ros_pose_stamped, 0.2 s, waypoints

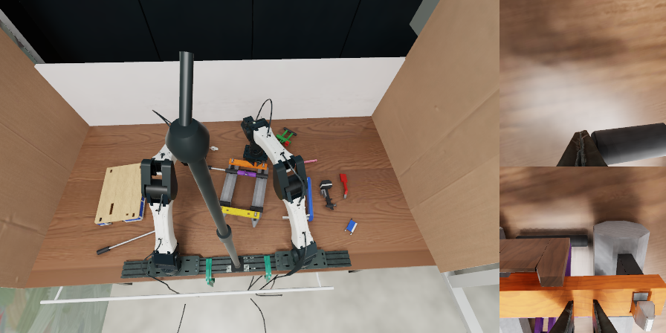R 408 -94 107, -1 0 -100, -23 -97 0, 13. L 430 165 63, 0 -19 -98, -23 -96 19, 2. Camera -149 -35 1010, 51 -3 -86, -5 -100 0
right_pose: {position: {x: 0.4077, y: -0.0936, z: 0.1072}, orientation: {x: 0.993, y: -0.117, z: -0.006, w: 0.001}}
right_gripper: {position: 0.0128}
left_pose: {position: {x: 0.4296, y: 0.1648, z: 0.0629}, orientation: {x: 0.989, y: -0.115, z: 0.012, w: 0.095}}
left_gripper: {position: 0.0016}

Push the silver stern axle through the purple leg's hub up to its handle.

right_pose: {position: {x: 0.3985, y: -0.0992, z: 0.0796}, orientation: {x: 0.992, y: -0.117, z: -0.039, w: 0.020}}
right_gripper: {position: 0.0119}
left_pose: {position: {x: 0.4234, y: 0.1526, z: 0.0741}, orientation: {x: 0.989, y: -0.112, z: 0.024, w: 0.091}}
left_gripper: {position: 0.0019}
